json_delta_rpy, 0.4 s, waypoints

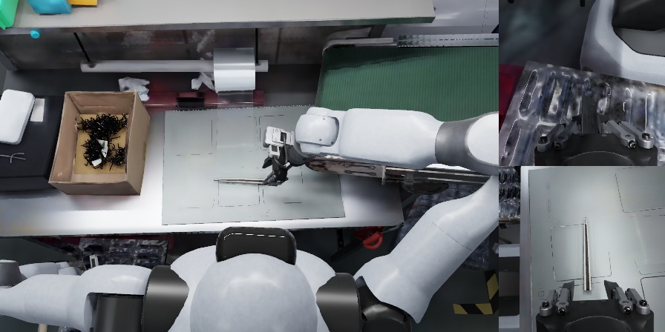R 353 -28 67, 1 35 -94, 100 -2 0, 47. L 107 400 -362, 10 -50 -86, -98 -20 0, 22. Camera -18 10 1116, 35 0 -94, 4 -100 1

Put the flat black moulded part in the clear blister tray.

{"right": {"position": {"x": 1.1, "y": -1.1, "z": -0.2}, "rotation": {"roll": -0.2, "pitch": -0.1, "yaw": -0.1}, "grip": 0.51}, "left": {"position": {"x": -0.5, "y": 0.9, "z": -3.6}, "rotation": {"roll": 0.1, "pitch": 0.0, "yaw": 0.1}, "grip": 0.00}}
